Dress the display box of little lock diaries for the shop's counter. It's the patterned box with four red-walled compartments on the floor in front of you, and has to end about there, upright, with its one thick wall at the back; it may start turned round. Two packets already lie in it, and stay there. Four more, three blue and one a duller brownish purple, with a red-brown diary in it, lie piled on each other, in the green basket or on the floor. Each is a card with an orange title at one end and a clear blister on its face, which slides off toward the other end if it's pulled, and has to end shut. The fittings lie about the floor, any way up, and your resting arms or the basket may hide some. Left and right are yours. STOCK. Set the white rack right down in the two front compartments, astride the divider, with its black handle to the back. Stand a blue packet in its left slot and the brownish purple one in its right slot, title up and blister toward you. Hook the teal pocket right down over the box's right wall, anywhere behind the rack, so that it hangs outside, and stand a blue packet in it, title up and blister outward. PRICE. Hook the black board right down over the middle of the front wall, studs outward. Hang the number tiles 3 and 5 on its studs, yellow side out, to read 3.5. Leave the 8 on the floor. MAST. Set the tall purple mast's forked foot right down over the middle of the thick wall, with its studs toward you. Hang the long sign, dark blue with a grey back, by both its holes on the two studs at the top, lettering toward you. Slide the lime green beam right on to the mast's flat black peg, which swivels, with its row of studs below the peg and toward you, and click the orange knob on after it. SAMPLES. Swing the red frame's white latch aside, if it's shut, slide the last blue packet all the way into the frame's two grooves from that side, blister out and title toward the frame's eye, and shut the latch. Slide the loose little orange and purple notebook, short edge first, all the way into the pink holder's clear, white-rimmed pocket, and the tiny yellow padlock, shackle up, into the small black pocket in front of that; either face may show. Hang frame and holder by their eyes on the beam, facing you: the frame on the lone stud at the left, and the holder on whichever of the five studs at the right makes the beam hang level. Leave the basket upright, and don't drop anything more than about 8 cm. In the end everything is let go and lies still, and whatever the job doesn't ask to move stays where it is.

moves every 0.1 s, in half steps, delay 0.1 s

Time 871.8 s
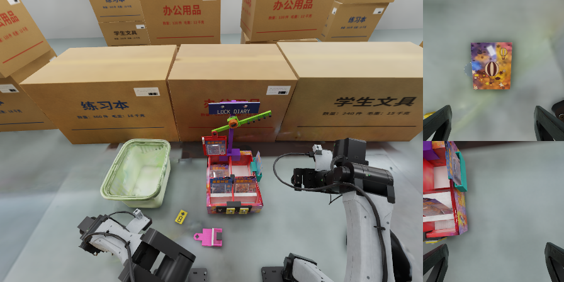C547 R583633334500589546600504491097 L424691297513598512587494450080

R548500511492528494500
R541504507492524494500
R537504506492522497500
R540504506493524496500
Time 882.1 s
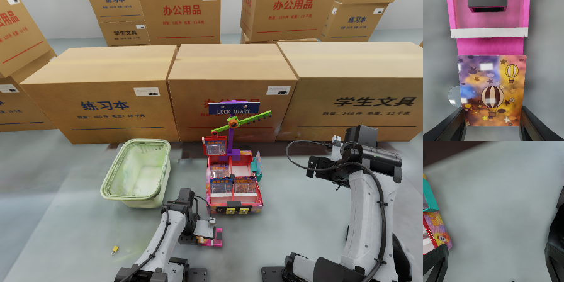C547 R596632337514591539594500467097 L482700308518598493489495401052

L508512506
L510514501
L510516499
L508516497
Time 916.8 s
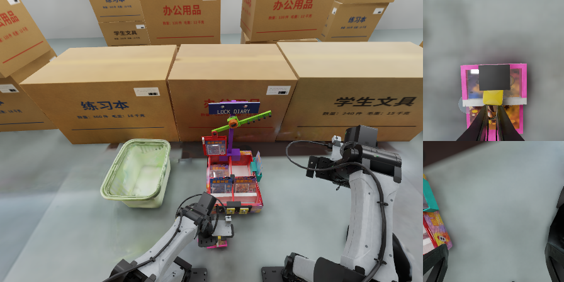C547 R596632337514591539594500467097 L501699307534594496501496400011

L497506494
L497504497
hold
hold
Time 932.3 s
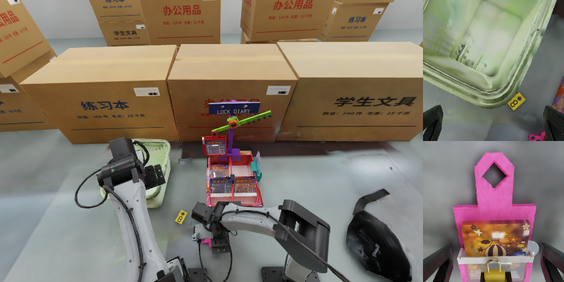C547 R502703305504600500490500599087 L434640330486589543594498535097

hold
hold
hold
hold
R514500494497500492465
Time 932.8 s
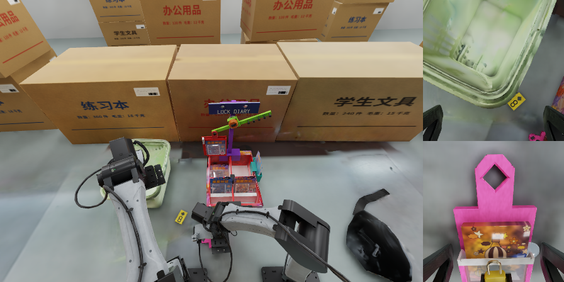C547 R502703305503600501490500599087 L434640330486589543594498535097

R525498489494500486465
R516470493497500492482
R506442500499500496489
R499416510506504508489
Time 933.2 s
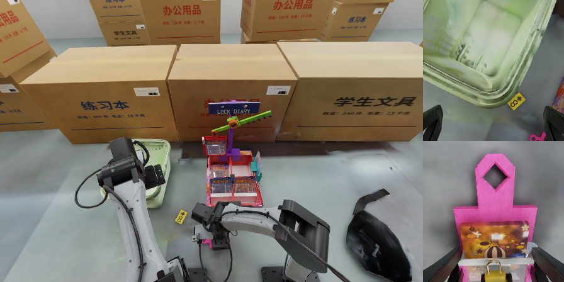C547 R503702304507600499490502599063 L434640330486589543594498535097

R489396523516508524489
R500390531521516535490
R511394537524522538490
R526408545524530538490
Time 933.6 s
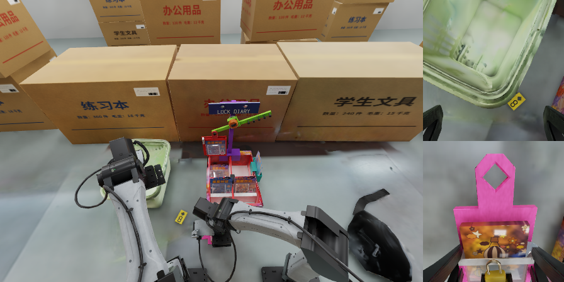C547 R502687306491599507493492599063 L434640330486589543594498535097

R531422548524532535490
R530426552524534535490
R526426559527536538490
R524424566528538540490
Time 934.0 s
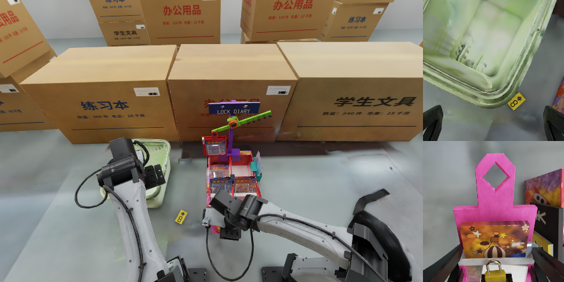C547 R509676312477595519511483598063 L434640330486589543594498535097

R524424569530538541490
R526424573531538540490
R527424575533540541490
R528422576534540540490
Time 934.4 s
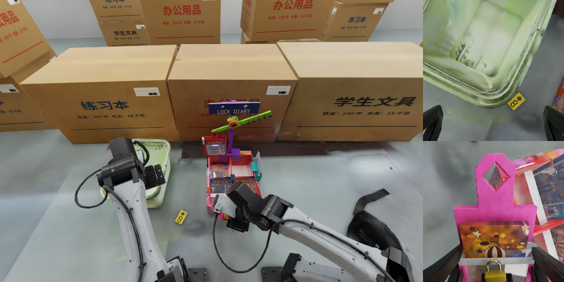C547 R515667321468588536532475591063 L434640330486589543594498535097

R528420579537540540490
R528416582537540540490
R531414582540540540490
R534412585541540541490
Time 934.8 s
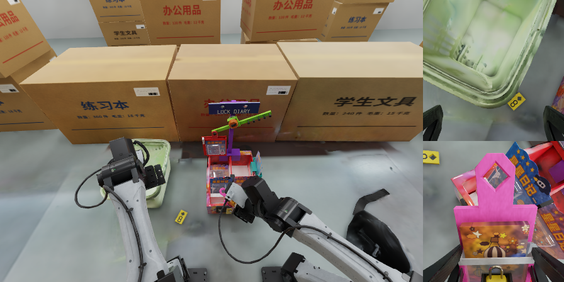C547 R522660330464577553553470580063 L434640330486589543594498535097

R537408585544542541490
R537404588545542540490
R538400586547540541490
R543396588550540541490
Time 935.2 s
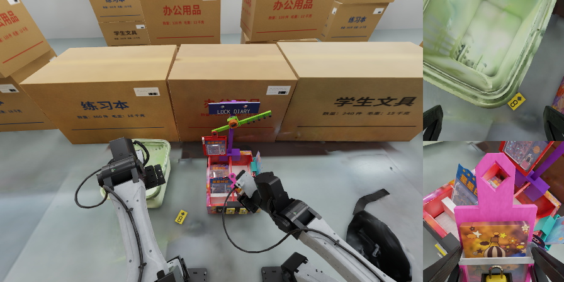C547 R528653340466564569571468563063 L434640330486589543594498535097

R545392588551540542490
R547388586552540541490
R550386586554540542490
R552388586555538541490
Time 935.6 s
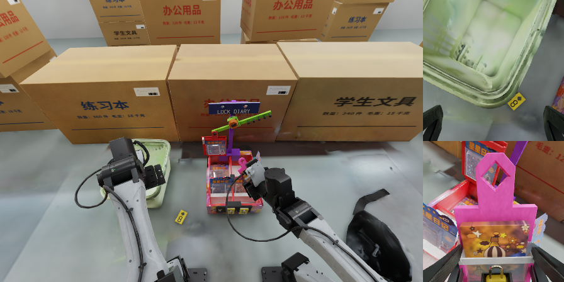C547 R536645351473547584585471544063 L434640330486589543594498535097

R554392585555538541490
R554392582555536541490
R554388579557534542490
R555396575554534542490
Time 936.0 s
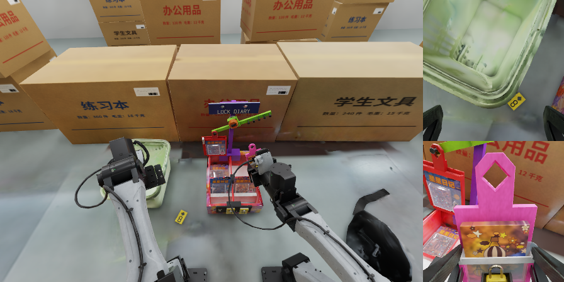C547 R543640363483530594595478524063 L434640330486589543594498535097

R551406568550530541490
R540416548542522534490
R535422541537518528490
R531426534534516525490
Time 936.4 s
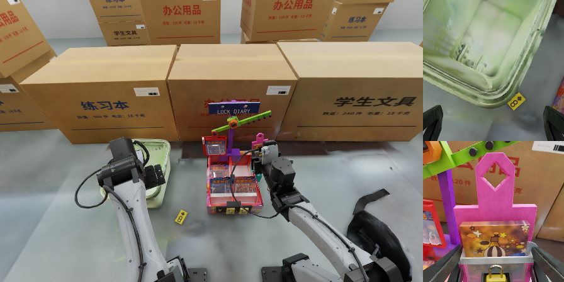C547 R548637371490518598599489512063 L434640330486589543594498535097

R530430535531514523490
R527430530530514521490
R523424525528512517490
R518420524528508514490
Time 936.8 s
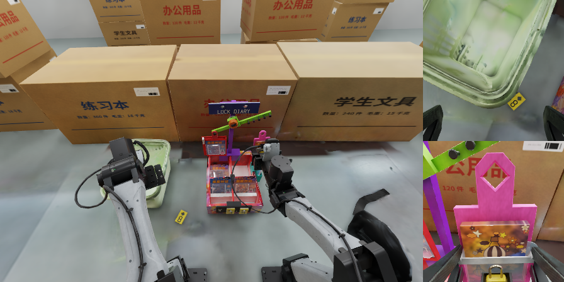C547 R550638376493516599600494508063 L434640330486589543594498535097

R517418525528508511490
R517422525527506510490
R514426525524506510490
R514426520524506510490
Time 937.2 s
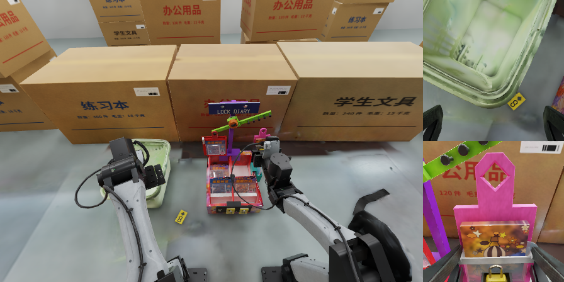C547 R551638379495514599600495506063 L434640330486589543594498535097

R513426513524504510490
R513428507525504508490
R513428507524504507490
R513430507523504508490
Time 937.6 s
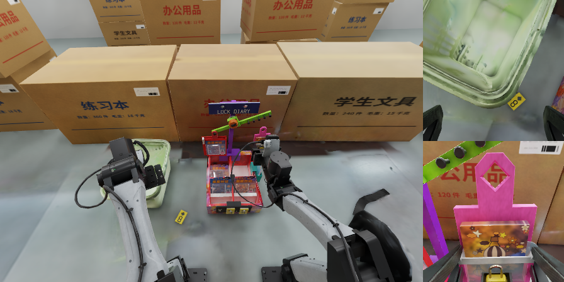C547 R551637380495513599600496506063 L434640330486589543594498535097

R513432507523504508490
R510438504521504507490
R506456500516502504490
R503474500508502503490
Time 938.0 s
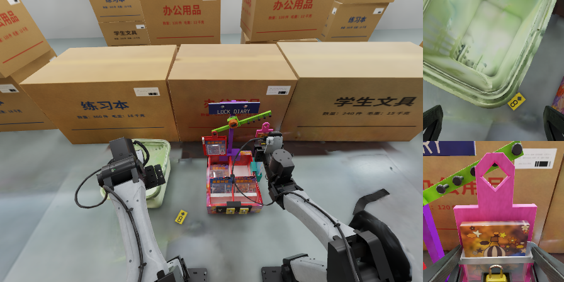C547 R552630380496505600600498504063 L434640330486589543594498535097

R504486499
R503492497
R503498497
hold
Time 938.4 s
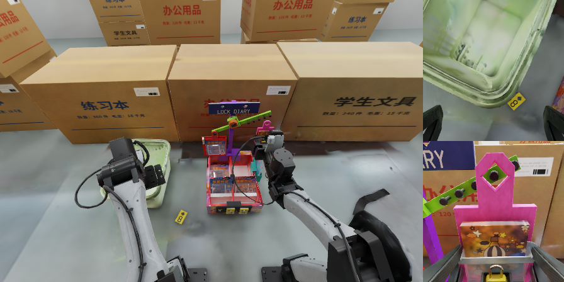C547 R552629380496504600600499504063 L434640330486589543594498535097

hold
hold
hold
hold
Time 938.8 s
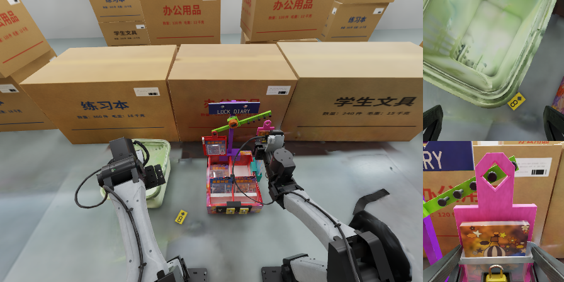C547 R552628380497503600600499503063 L434640330486589543594498535097

hold
R500506500
R500506500
R499506510
R497506517
R497506525
